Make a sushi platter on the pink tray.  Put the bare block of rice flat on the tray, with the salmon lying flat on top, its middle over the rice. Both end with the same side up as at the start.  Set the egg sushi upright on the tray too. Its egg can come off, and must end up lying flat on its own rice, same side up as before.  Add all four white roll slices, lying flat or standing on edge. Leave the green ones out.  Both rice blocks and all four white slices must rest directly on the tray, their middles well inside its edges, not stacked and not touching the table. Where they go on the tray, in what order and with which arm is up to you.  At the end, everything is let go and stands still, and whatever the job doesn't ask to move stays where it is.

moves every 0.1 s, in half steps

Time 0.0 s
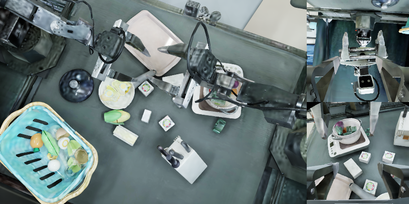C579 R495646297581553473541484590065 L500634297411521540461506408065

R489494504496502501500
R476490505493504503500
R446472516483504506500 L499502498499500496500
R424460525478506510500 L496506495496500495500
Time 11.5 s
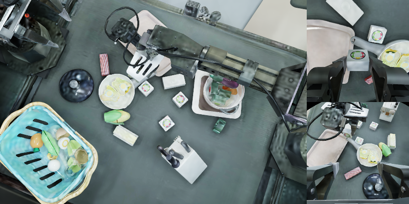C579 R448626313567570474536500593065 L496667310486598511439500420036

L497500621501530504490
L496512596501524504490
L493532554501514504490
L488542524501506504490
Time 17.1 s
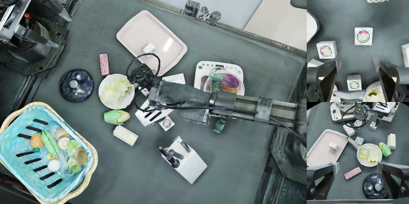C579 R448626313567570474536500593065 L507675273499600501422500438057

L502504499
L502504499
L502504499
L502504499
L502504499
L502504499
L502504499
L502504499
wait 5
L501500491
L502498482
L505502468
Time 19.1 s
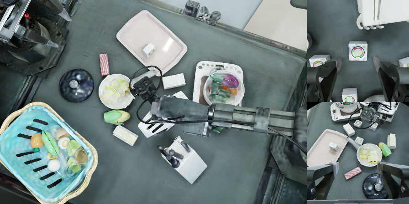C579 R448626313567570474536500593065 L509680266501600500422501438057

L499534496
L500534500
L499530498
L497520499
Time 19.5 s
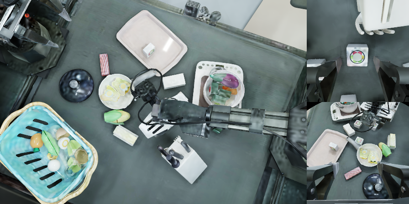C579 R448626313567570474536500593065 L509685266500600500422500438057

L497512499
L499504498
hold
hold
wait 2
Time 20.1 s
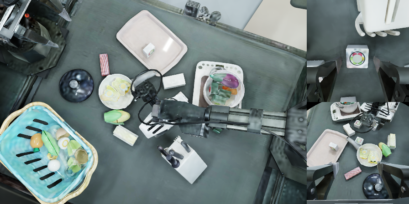C579 R448626313567570474536500593065 L509686266500600500422500438057

L497500499498500501460
L498500501498500501460
L499500503500500500460
L499498503500500500464
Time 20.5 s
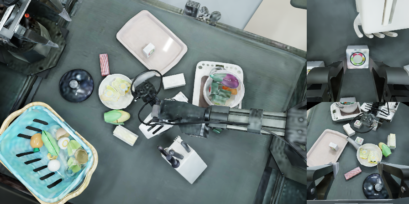C579 R448626313567570474536500593065 L509686265500600500422500438036

L499500503500500500464
L499498503500500500464
L499484503
L499468503
L497440508
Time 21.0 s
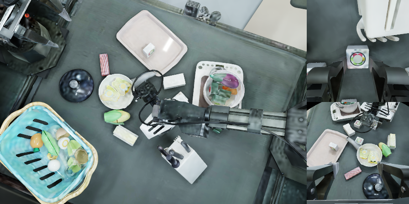C579 R448626313567570474536500593065 L510685265503600499422502438036

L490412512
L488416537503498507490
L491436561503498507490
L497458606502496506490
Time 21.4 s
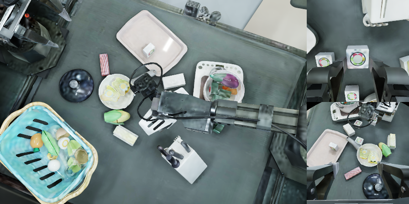C579 R448626313567570474536500593065 L510676267503600499423501436036

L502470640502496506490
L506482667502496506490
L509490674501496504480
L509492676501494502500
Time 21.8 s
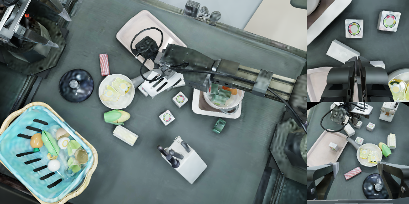C579 R448626313567570474536500593065 L511674296501600499426500433000

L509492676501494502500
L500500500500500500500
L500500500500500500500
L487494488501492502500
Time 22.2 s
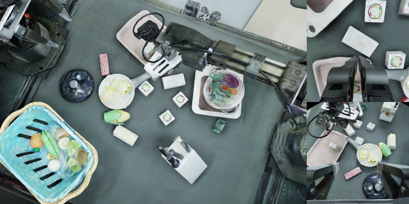C579 R448626313567570474536500593065 L512675305503600498427501432000

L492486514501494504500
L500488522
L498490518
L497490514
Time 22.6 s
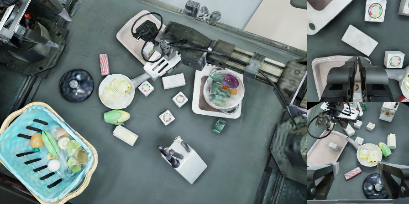C579 R448626313567570474536500593065 L512675305502600498428500431000

L497490514
L497488514
L497476514
L497464514
L494456489501504504514
L491448465504508505514
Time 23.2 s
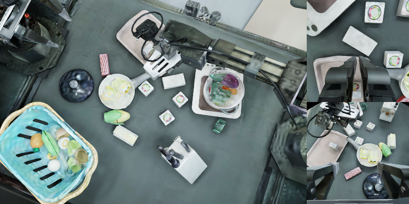C579 R448626313567570474536500593065 L513673304503600497426501432008

L482454408505514507540
L476468357505516509536
L475490362505512509532
L481504388505508507515
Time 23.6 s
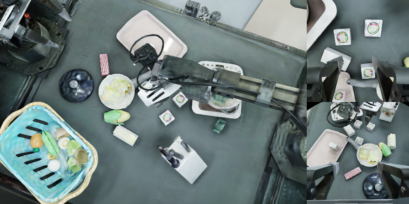C579 R448626313567570474536500593065 L509671282501600499420500440054

L493516447503506503506
L499518487
L501508508
L501500508
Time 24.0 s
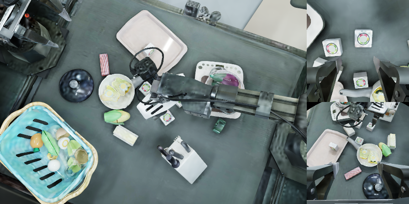C579 R448626313567570474536500593065 L508674277500600500419500441057

L501496508
L501496508
L501496508
L501496508
L501496508
L499494509
L499494509
L498494507
L498494507
L500496506
L500496506
L500494504
L500494504
L501494497
L502494489
L505496473
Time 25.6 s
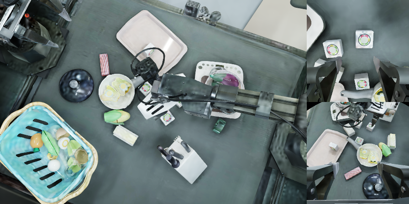C579 R448626313567570474536500593065 L509675277500600500418500442057

L505496457
L503508456
L501522463
L501534480
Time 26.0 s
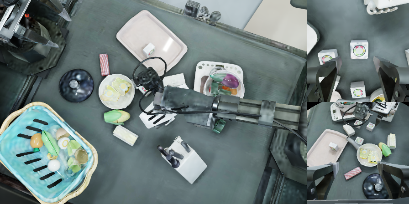C579 R448626313567570474536500593065 L510678271499600501419500442057

L501540491
L500538496
L502538495
L500526496
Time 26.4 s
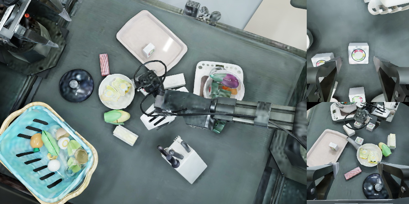C579 R448626313567570474536500593065 L510683271498600501419499442057

L502518495
L500510496
L502508495
L502508495
L502508495
L502508495
L502508495
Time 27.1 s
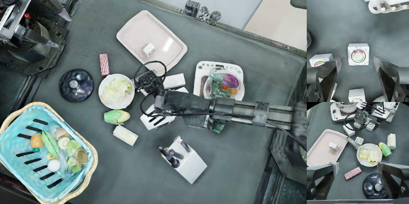C579 R448626313567570474536500593065 L510684271498600501419499442057

L502508495
L500506496
L500504496
L500504496
L500502496
L500502496
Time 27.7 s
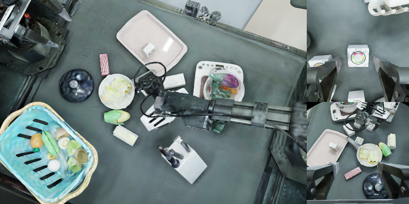C579 R448626313567570474536500593065 L510684270499600501419500442057

hold
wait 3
L499504498
L500508494
L502508493
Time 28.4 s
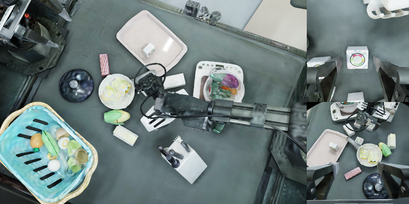C579 R448626313567570474536500593065 L510685270499600501419500442057

L500504496
L502502499500500500460
L500500500500500500460
L500500500500500500460
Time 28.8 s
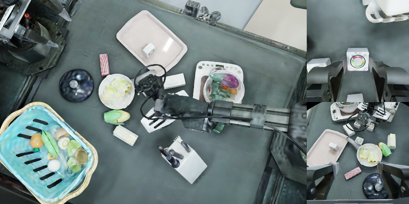C579 R448626313567570474536500593065 L510686269499600501419500441036

L500500500500500500464
L500500500500500500464
L500500500500500500464
L500480504
L500460506
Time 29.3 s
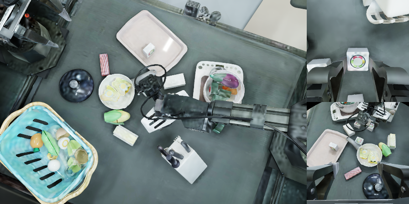C579 R448626313567570474536500593065 L511686269500600500419501441036

L498428511
L491398516
L490398542501498508490
L493410567501496508490
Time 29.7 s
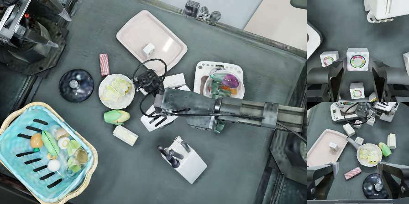C579 R448626313567570474536500593065 L511674271501600500420501440036

L498438614500496506490
L503458642502494506490
L507478664501494504490
L510488672501492504490
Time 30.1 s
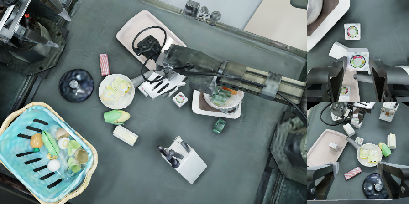C579 R448626313567570474536500593065 L512669290500600500423500436036

L510496672501492504490
L509502670501492504490
L507520643501494502490
L508534617501494502490
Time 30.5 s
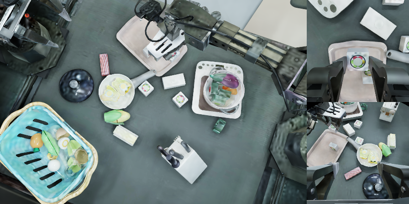C579 R448626313567570474536500593065 L514673320501600500427500431036

L503540576
L498542546
L495530526504498505490
L496520517504498505490
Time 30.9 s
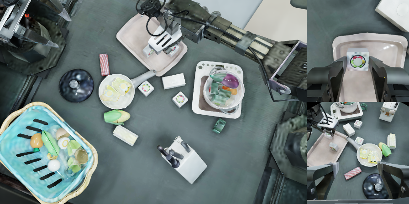C579 R448626313567570474536500593065 L514681327501600499428500430036

L499508513
L502504510
L503498507
L503496507
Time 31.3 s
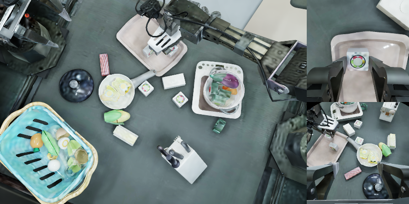C579 R448626313567570474536500593065 L514683327500600500429500430036

L503494507
L504494509
L504494509
L505494509
L504492509
L504492509
L504492509
L503492507
L503492507
L503494507
L503492507
L503496507
L505504507
L505502507
L505500507
L503496507501502502514
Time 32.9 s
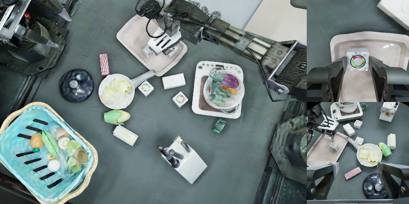C579 R448626313567570474536500593065 L514684327499600501429500430036

L505496507500502500511
L503496507500502500509
L505496507
L504494509
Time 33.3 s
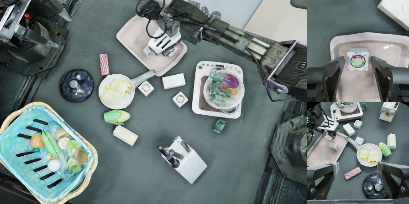C579 R448626313567570474536500593065 L514684327500600500429500430046

L501492508
L501470508
L501448508
L497418508
L495396508505500507500
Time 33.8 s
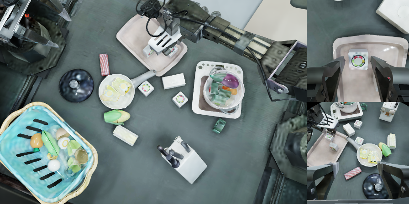C579 R448626313567570474536500593065 L515680326502600498429500430046

L484402491508498510506
L475418473509498512506
L459444438511494513509
L448466408512490515507
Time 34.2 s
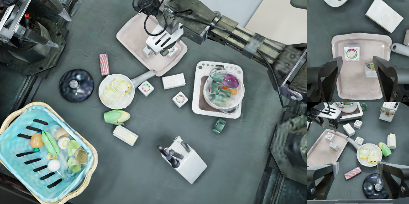C579 R448626313567570474536500593065 L511671321498600502430500429056

L432474378515486518500
L425476359516484520500
L423476349517484521500
L422478346517484521500
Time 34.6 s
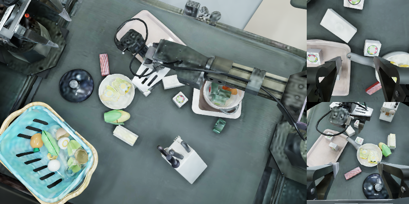C579 R448626313567570474536500593065 L499670296488599510436500423058

L422478346516484524500
L425480347516484524500
L428480356515484522500
L432480366512484521500
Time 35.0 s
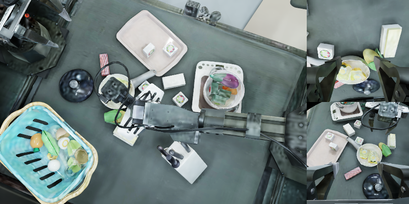C579 R448626313567570474536500593065 L486670268475595517444499417058

L444480391511488517500
L452486413508492516500
L461498442507494512500
L470514466504496509500
